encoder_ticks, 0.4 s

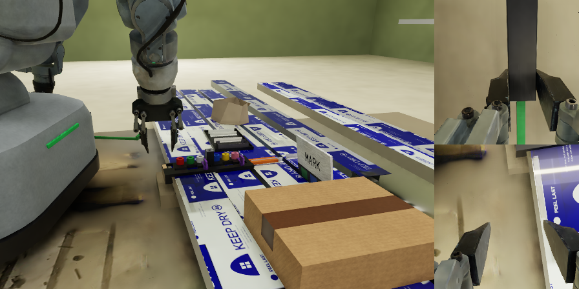R joints 27 48 -108 115 47 -23 -13, 265 -77 206, -7 36 -93, 99 17 0, 48. L joints 75 -12 76 -99 100 17 26, -235 428 78, -17 2 -98, 11 99 0, 22. Camera 379 -722 448, 1 94 -34, 100 -1 0
2351,2595,814,3353,2584,1789,1902,48,2896,1911,2918,917,3180,2240,2339,22

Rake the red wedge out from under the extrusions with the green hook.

2351,2595,814,3353,2584,1789,1902,48,2882,1870,2905,967,3155,2212,2327,0
